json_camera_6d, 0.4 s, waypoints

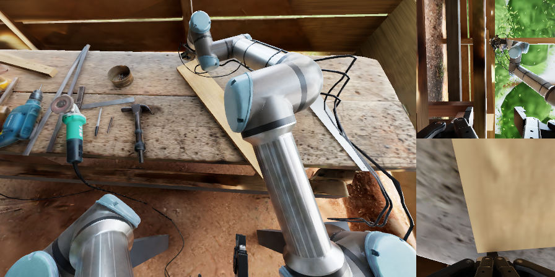R -89 -427 925, -20 -2 98, -90 39 -18, 0. L 105 319 555, 11 -89 44, -3 -45 -89, 58. Camera 652, -3 -45 -89
{"right": {"position": [-0.089, -0.427, 0.925], "rotation": [0.377, 0.921, 0.096, -0.904, 0.389, -0.178], "gripper": 0.000}, "left": {"position": [0.105, 0.319, 0.555], "rotation": [-0.993, -0.089, 0.073, -0.026, -0.447, -0.894], "gripper": 0.058}}

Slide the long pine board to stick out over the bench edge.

{"right": {"position": [0.008, -0.417, 0.914], "rotation": [0.235, 0.972, 0.004, -0.967, 0.234, -0.096], "gripper": 0.000}, "left": {"position": [0.105, 0.320, 0.556], "rotation": [-0.994, -0.092, 0.066, -0.019, -0.446, -0.895], "gripper": 0.057}}
